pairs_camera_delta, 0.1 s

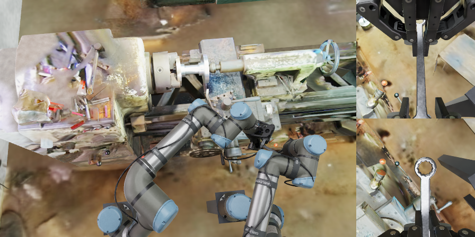R 472 165 1360, -8 25 97, -49 83 -25, 12. L 392 120 1366, 50 51 70, -49 83 -25, 35. Camera 1410, 0 -29 -96

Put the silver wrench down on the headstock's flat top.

R: position x=+0 y=+0 z=+0 grip=-12 | L: position x=+1 y=+2 z=+3 rotation rx=+0.0 ry=+0.0 rz=-0.1 grip=+1
